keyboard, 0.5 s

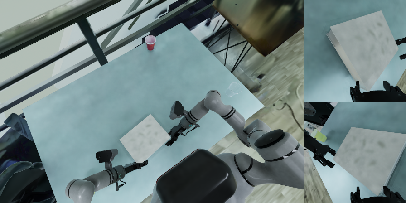R 90 803 79, -48 78 -41, 22 55 80, 64. L -61 801 -43, 54 82 20, 82 -57 10, 64. Camera 855, 0 94 34, 100 0 0

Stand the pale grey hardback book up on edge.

R> a15 r54 w16 L> a14 r54 w17 x1
